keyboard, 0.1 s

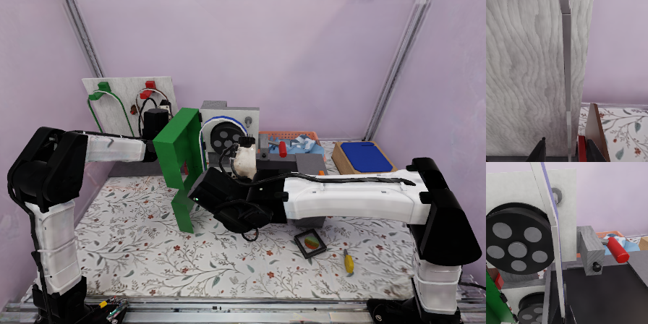R 7 382 437, 8 18 98, 100 2 -9, 2. L -266 455 748, -4 27 96, 100 0 4, 36. Camera 647, -1 64 77, 100 1 0

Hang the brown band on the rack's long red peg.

R> f4 w6 x2 L> s2
